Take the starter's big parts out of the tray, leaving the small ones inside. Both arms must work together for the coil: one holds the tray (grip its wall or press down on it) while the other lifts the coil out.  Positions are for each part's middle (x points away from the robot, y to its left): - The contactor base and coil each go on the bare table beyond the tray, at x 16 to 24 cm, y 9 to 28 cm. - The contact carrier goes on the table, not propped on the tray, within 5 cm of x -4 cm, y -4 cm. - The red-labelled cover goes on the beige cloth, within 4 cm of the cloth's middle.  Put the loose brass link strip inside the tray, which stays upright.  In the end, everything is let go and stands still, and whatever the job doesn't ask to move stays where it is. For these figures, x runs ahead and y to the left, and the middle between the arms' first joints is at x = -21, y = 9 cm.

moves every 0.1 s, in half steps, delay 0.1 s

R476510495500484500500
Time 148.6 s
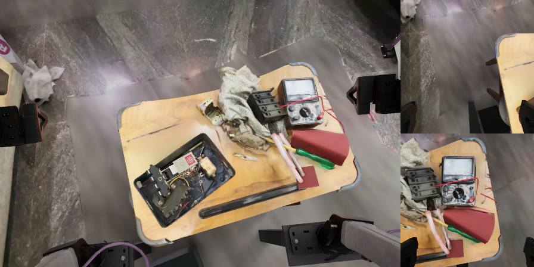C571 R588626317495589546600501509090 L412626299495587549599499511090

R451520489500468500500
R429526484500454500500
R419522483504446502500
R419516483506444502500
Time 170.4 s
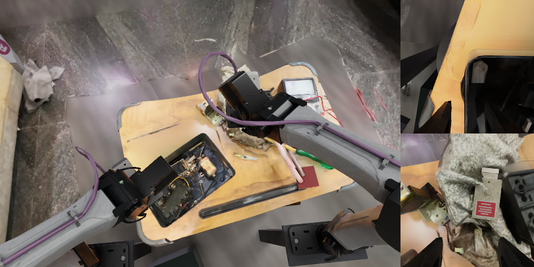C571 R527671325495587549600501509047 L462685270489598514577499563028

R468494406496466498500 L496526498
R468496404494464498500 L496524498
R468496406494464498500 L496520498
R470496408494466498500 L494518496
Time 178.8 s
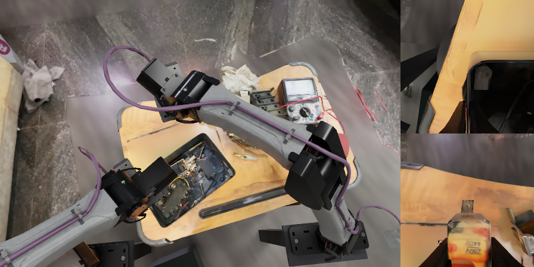C571 R482670332484590540594501535030 L461688270488598514578500562003

R508530530502512496500 L496514498
R502526526504510498500 L498514498
R497526524506508500500 L498514498
R495518522508506504500 L498514498
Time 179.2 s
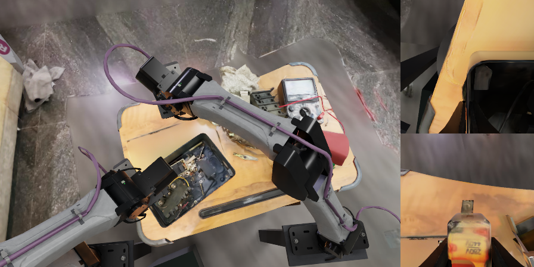C571 R483677334489592538595499531030 L461688270488598514578500562003

R495514520510506505500 L496514498
R499518518508506504500 L498514498
R499512518508506504500 L496514498
R497504518510506503500 L496514498
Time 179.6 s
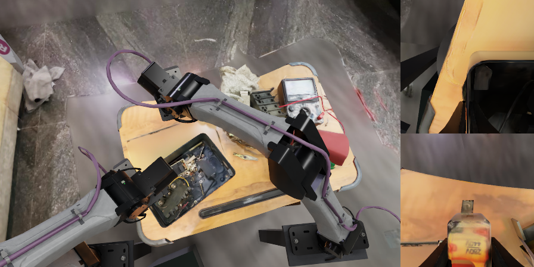C571 R483682335488592538595499531030 L461688270488598514578500562003

R499504518508506504500 L498514498
R501508516508506502500 L498514498
R501508516508506502500 L496514498
R501510516508506502500 L496514498
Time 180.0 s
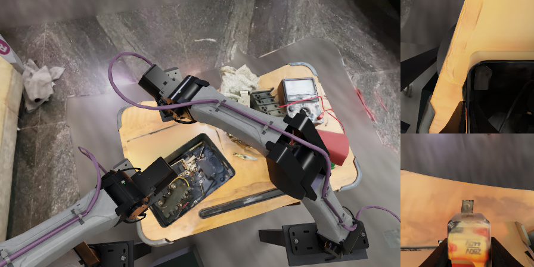C571 R483684335487591539595500531030 L461688270488598514578500562003

R501506516508506502500 L496514498
R501500516508506500500 L498514498
R501496516506506500500 L498514498
R501494516506506500500 L496514498
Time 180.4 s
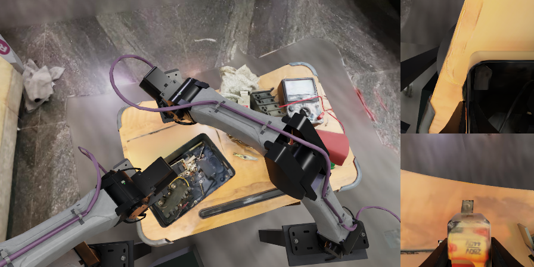C571 R483686335487591539595500531030 L461688270488598514578500562003

R501492514506506500500 L496514498
R501488516508506502500 L496514498
R501486516508506502500 L498514498
R501486516508506502500 L498514498
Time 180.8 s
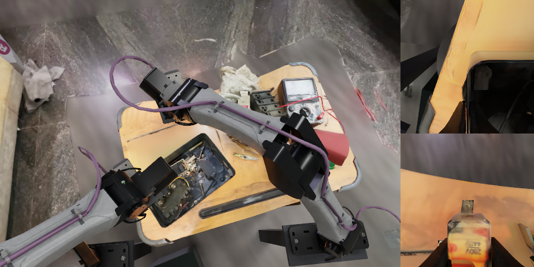C571 R483687335488591539595499531030 L461688270488598514578500562003

R501486514508506502500 L496514498
R501486514508506502500 L496514498
R501486514508504502500 L498514498
R501486514508504502500 L498514498
R501486514508504502500 L496514498
R503486514506504500500 L496514498
R503486514506504500500 L498514498
R503486514506504500500 L496514498
R503486514506504500500 L498514498
R503486514506504500500 L498514498
R501486512506504502500 L496514498
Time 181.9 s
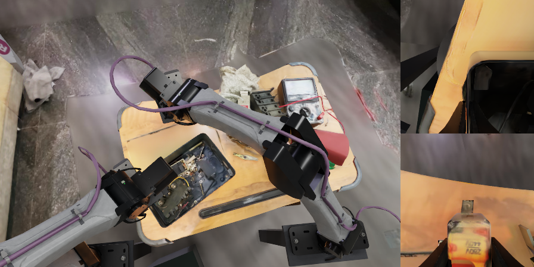C571 R483687335488591540595499531030 L461688270488598514578500562003

R501486512506504502500 L496514498
R498488508 L498514498
R496488506 L498514498
R496488506 L496514498
